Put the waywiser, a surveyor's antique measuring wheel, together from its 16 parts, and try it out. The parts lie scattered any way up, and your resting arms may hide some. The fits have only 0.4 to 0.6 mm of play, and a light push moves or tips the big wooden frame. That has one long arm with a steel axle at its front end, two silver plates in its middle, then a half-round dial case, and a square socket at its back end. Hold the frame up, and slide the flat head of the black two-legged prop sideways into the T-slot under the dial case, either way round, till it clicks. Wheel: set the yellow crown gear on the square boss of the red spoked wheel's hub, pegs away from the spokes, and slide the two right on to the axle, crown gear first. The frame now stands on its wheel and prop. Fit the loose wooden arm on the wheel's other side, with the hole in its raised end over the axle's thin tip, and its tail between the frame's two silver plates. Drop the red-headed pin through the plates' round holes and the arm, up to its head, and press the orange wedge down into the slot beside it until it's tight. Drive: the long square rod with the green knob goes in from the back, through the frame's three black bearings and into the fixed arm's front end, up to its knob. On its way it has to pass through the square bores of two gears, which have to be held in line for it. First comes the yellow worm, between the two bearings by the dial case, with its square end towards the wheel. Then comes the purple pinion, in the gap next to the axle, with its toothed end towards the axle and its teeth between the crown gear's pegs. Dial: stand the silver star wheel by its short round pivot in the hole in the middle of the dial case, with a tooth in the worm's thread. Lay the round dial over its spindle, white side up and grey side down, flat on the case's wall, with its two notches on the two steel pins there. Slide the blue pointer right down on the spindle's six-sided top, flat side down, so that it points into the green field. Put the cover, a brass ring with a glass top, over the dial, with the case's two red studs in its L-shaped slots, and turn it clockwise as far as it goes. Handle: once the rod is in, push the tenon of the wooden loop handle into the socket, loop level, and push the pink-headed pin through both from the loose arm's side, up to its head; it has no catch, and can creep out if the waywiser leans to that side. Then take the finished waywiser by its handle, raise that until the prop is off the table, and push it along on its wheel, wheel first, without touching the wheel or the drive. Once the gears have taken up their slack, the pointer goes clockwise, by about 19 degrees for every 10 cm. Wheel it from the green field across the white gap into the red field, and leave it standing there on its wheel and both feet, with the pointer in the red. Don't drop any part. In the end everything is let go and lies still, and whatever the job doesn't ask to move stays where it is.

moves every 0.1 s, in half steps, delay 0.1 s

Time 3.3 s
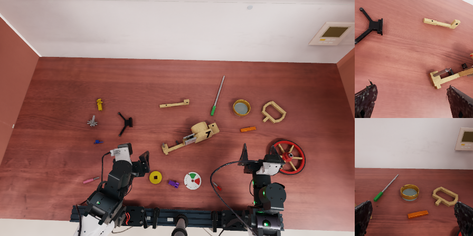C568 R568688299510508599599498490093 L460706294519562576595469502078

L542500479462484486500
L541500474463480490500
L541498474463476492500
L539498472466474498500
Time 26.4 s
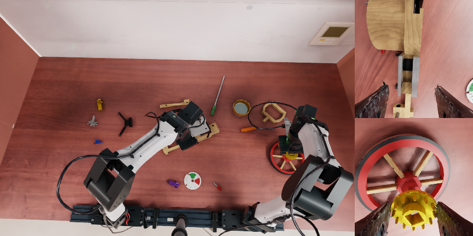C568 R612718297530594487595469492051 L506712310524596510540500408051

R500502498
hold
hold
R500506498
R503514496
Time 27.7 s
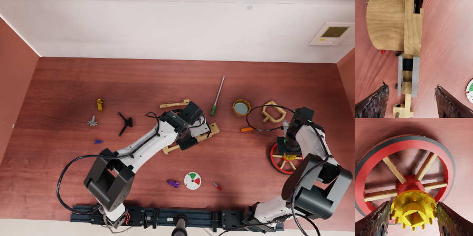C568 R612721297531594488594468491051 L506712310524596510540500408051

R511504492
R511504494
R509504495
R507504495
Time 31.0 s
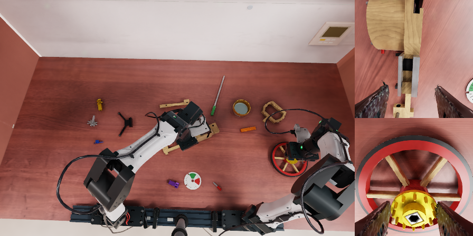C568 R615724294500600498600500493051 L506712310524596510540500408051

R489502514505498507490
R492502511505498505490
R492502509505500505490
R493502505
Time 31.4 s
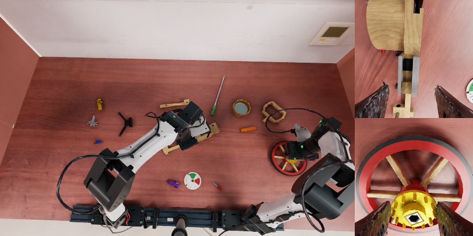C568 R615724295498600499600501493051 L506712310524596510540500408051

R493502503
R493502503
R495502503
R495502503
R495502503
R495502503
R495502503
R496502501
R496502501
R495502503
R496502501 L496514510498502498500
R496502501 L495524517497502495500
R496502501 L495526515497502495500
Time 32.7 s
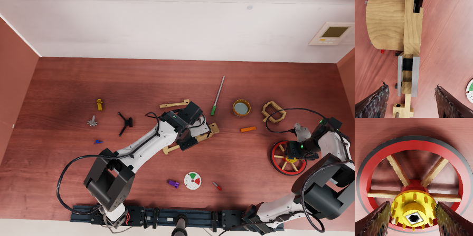C568 R615724295498600500600502493051 L506712310525596510540500408051

R496502501 L502532511496506497500
R495502503 L508538501496508499500
R496502501 L512542500496508501500
R496502501 L509542497495508503500
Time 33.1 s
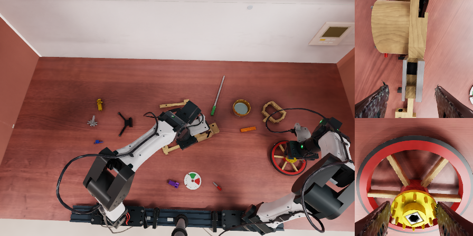C568 R615724296498600500600502493051 L507713312527596511540500408051

R496502501 L504542499495506503500
R496502501 L504542501495506503500
R496502501 L506544501497506504500
R496502501 L504548501497506506500
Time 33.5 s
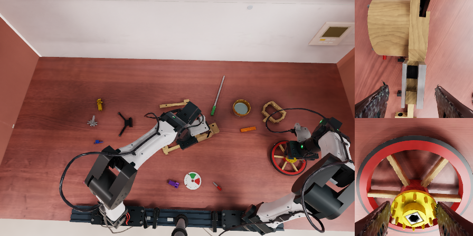C568 R615724296498600500600502493051 L507716312527596512539500408051

R496502501 L502544498497504506500
R496502501 L500538500497504506500
R496502501 L500532502497504506500
R496502501 L500530502497504506500
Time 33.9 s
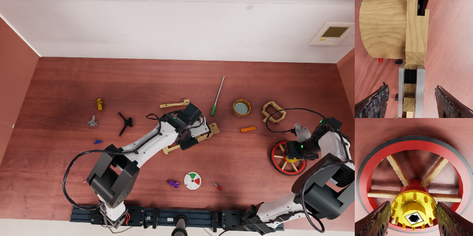C568 R615724296498600500600502493051 L508718312527596511539500408051

R496502501 L500530502497504506500
R496502501 L499528504497504504500
R496502501 L499520504
R496502501 L500510502
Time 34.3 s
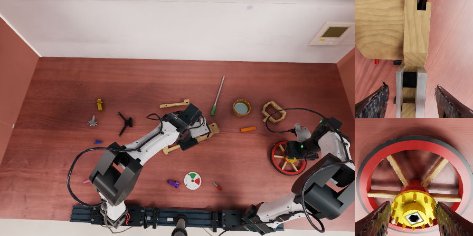C568 R615724296498600500600502493051 L508720312526596510538499407051

R496502501 L500504502
R496502501
R496502501
R496502501
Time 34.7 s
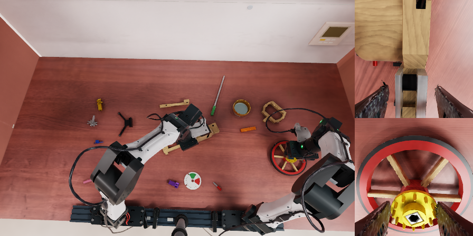C568 R615724296498600500600502493051 L508721312526596509537499407051

R496502501
R496502501
R496502501 L500500500500500500460
R496502501 L500500500500500502460
R496502501 L500500500500500502471
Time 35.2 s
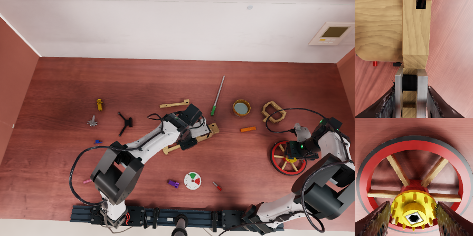C568 R615724296498600500600502493051 L508721312526596510537499407027

R496502501 L500500500500500500477
R496502501 L500500500500498500477
R496502501 L500500500500500500477
R496502501
R496502501
R496502501
R496502501
R496502501
R496502501
R496502501
R496502501
R496502501
R496502501
R496502501
R496502501
R496502501
R498500502 L503484505502498498490
R500500500 L504468511505498497490
R500500500500500500520 L503444517507498495490
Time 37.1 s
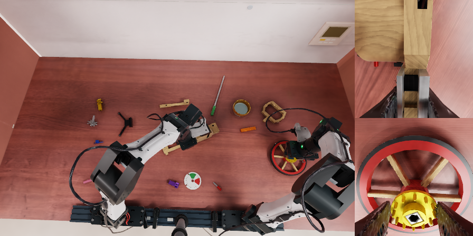C568 R614724296498600500600502493051 L508721312526596510537500407024

R500500500500500500520 L502420523510498491490
R503484496500500498517 L505404519511504486490
R514460488498500488500 L505392517511510480490
R523432482495500483500 L507392519517522470490
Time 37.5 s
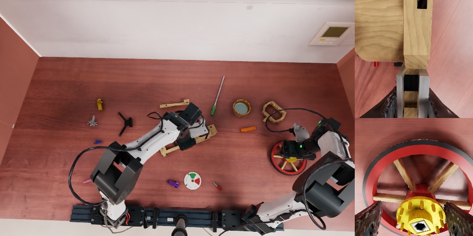C568 R612726297493600502599508493070 L505719310522597505536497407024

R532408481495502481500 L511400520523532461490
R514400502503498484500 L510414514527540460490
R493402519510492487500 L504430503525544462490
R491426517508494489500 L503446492517536472490
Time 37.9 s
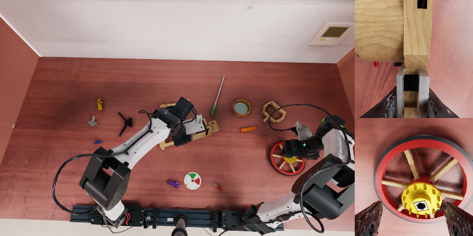C568 R610717296489599500599511494070 L503711313536593509522501403024

R470440519509492495467 L507448493519534473490
R454446521508490501467 L511446496521532471490
R441444523509490506484 L507440495523532469490
R437440524511490506500 L505438497523532469490
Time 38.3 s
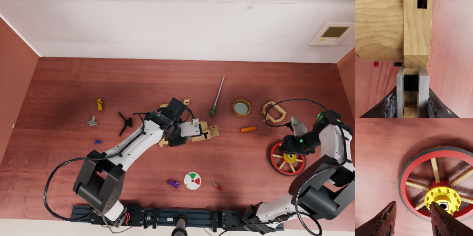C568 R601714300480598500598520501038 L502711313543590508509505400024

R436438522511490506500 L505438495525532470490
R434438519511490508500 L507440495525532470490
R434436517511490508500 L507440493527532470490
R433436513511490510500 L508440491527532470490
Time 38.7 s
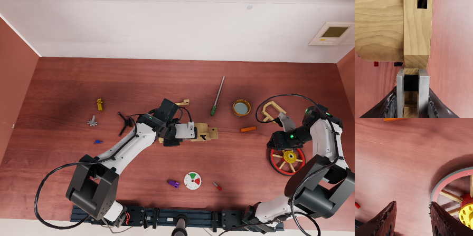C568 R587710303468595500594532509038 L500710313552585509497513401024

R433436511509492510500 L506440491527532470490
R432436507508492511500 L506438491529532470490
R430436505508492511500 L506438491529532470490
R431436501508492511500 L506438489529532470490
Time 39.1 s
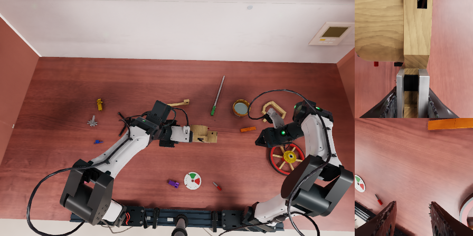C568 R574704304455589497588545516038 L499709312559580510486523404024

R429434498508492511500 L506438489531530471490
R430432494508492511500 L506440487533530471490
R430432493506492513500 L506440487533530471490
R431432489506492513500 L507446483531532473490
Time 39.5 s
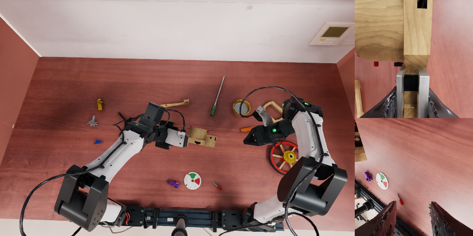C568 R560698303443582493580557520038 L497707312566574512477535409024

R432432485506492513500 L507452481531532475490
R432432483504492513500 L508456479533532475490
R435430479504492513500 L509454483526524478490
R439432478504492513500 L510452487519518481490
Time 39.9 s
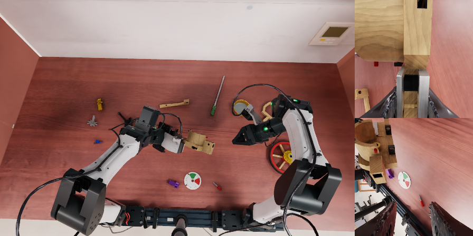C568 R547691301433573487570568523038 L496708310571570511468545417024

R449438477504494511500 L513448494513512482490
R459444481507494507500 L513450496511510482490
R478456484508496501500 L512450498511508484490
R482464485506498499500 L512450498511506484490
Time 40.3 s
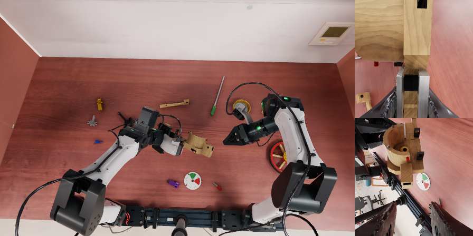C568 R540686299427566484562574524038 L497707310572569511467547418024

R482470485507498497500 L511458498509506485490
R481474483507496497500 L507472497504504490490
R483476483507496495500 L505490497499502494490
R489480482505498495500 L502496500
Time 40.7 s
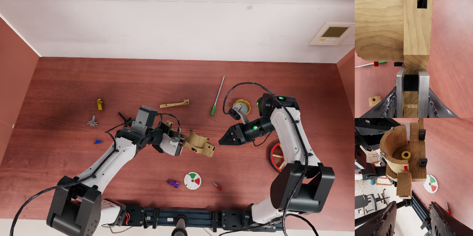C568 R535684299424563482559577524038 L498702309576564512468553421024

R489482482505498495500
R491484480505498495500
R489486480505498495500
R495488479503498492500
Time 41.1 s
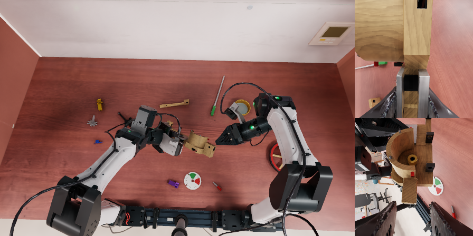C568 R532683299422560481556579525038 L498702309577563511468553421024

R502490478504498490500
R506490479504498490500
R508492479504498490500
R508492479504498488500
R508492479504498488500
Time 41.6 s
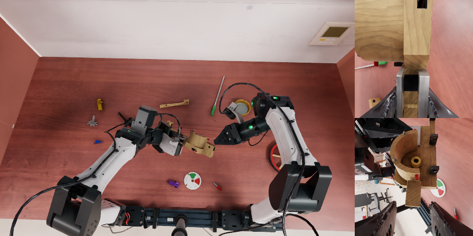C568 R531683298422560481555580525038 L498702309577563511468553421024

R507494481504498488500
R508500487502498490500
R507506493499500494500
R505506495
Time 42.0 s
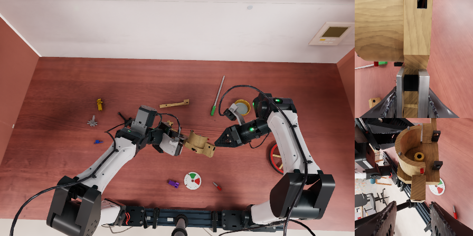C568 R532681296424563482558577527038 L498702309577563511468553421024

R503504496
hold
hold
hold
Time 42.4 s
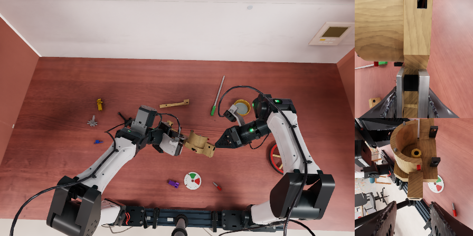C568 R532682296425564482559577526038 L498702309577563511468553421024

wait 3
R485510504
R475520504500500498500
R472520499
R472516495
R476514496
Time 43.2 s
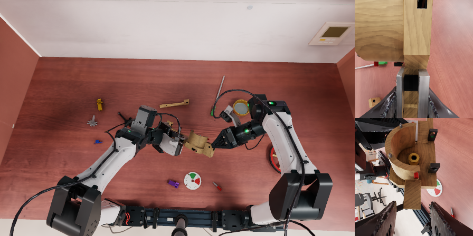C568 R529686296426565482559575528038 L498702309577563511468553421024

R477510494
R483504495
R484504497
R484504497
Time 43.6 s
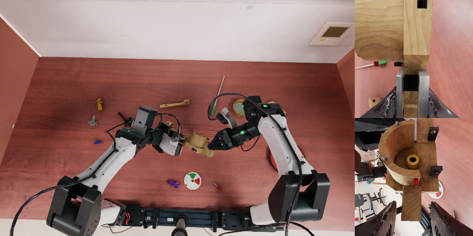C568 R526688296427566482560575527038 L498702309577563511468553421024

R481506495
R481506495
R482504497
R486500498
